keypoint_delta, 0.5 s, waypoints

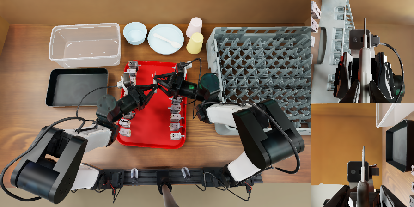R 8 598 284, -95 2 31, 1 100 -3, 34. L -4 596 255, 82 2 57, 0 -100 3, 10. Camera 787, 0 95 31, 100 0 0

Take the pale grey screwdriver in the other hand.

R580491499518495540518504540 L441479470488571510471546518
